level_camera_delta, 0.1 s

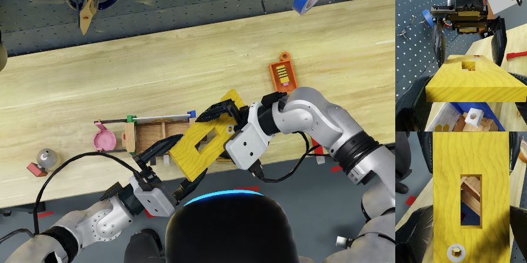R 25 888 141, -78 60 -15, -52 -50 69, 70. L -13 883 108, 79 0 61, 53 50 -68, 70. Camera 1029, 0 99 17, 100 0 0

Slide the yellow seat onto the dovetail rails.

R499501499500500500459 L501500499500501500459
